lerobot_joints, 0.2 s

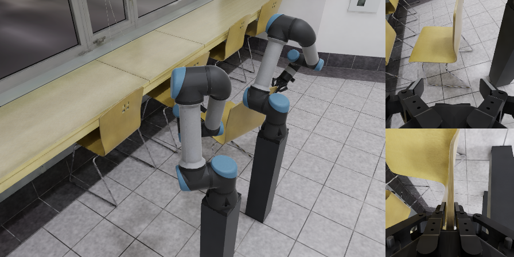R joints -274 -64 111 -96 -75 -4, 169 -685 31, 31 61 -73, -95 18 -25, 12. L joints -227 -75 142 -197 -118 49, 338 -36 122, 4 -73 -69, -95 18 -24, 85. Camera -466 1230 1249, 44 -65 -62, -83 -56 0
{"right_j1.pos": -274.1, "right_j2.pos": -64.3, "right_j3.pos": 111.5, "right_j4.pos": -96.4, "right_j5.pos": -75.0, "right_j6.pos": -4.4, "right_grip.pos": 14, "left_j1.pos": -227.0, "left_j2.pos": -74.9, "left_j3.pos": 142.4, "left_j4.pos": -196.8, "left_j5.pos": -117.6, "left_j6.pos": 49.1, "left_grip.pos": 100}

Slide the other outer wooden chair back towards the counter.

{"right_j1.pos": -274.0, "right_j2.pos": -64.2, "right_j3.pos": 111.7, "right_j4.pos": -96.4, "right_j5.pos": -74.8, "right_j6.pos": -4.3, "right_grip.pos": 0, "left_j1.pos": -227.0, "left_j2.pos": -74.9, "left_j3.pos": 142.4, "left_j4.pos": -196.8, "left_j5.pos": -117.6, "left_j6.pos": 49.1, "left_grip.pos": 100}
